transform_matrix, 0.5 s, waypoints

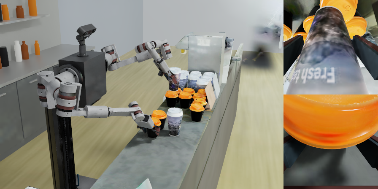R 487 -147 26, 8 66 -75, 99 -12 0, 66. L 480 303 186, 39 44 -81, -75 66 0, 72. Camera 983 -1679 837, -32 88 -34, 94 34 0
right matrix: 0.089 0.993 0.078 0.487 0.740 -0.118 0.662 -0.147 0.667 -0.001 -0.745 0.026; gripper: 0.066
left matrix: -0.537 -0.748 0.390 0.480 -0.604 0.664 0.442 0.303 -0.589 0.001 -0.808 0.186; gripper: 0.072

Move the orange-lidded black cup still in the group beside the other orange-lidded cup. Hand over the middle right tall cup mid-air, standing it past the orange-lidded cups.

right matrix: 0.089 0.993 0.078 0.487 0.740 -0.118 0.662 -0.147 0.667 -0.002 -0.745 0.026; gripper: 0.078
left matrix: -0.621 -0.640 0.452 0.476 -0.516 0.768 0.378 0.267 -0.589 0.002 -0.808 0.186; gripper: 0.069
